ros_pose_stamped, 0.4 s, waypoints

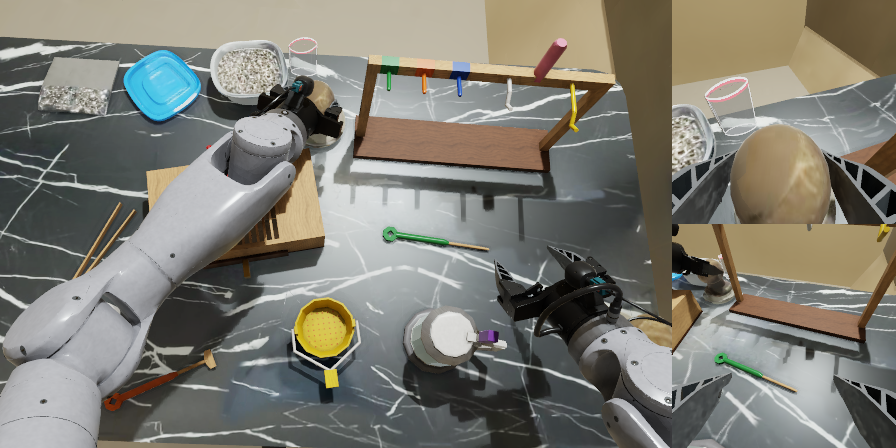R 342 -292 171, 76 23 -61, 27 -96 -2, 82. L 639 20 82, 77 -27 -58, -33 -94 0, 66. Camera 164 3 854, 30 -3 -95, 3 -100 4
right_pose: {position: {x: 0.3420, y: -0.2921, z: 0.1705}, orientation: {x: -0.888, y: -0.118, z: -0.438, w: 0.071}}
right_gripper: {position: 0.0822}
left_pose: {position: {x: 0.6393, y: 0.0197, z: 0.0816}, orientation: {x: 0.875, y: -0.149, z: 0.454, w: 0.078}}
left_gripper: {position: 0.0659}

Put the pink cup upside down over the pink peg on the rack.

left_pose: {position: {x: 0.6398, y: 0.0183, z: 0.0828}, orientation: {x: 0.875, y: -0.150, z: 0.454, w: 0.079}}
left_gripper: {position: 0.0826}
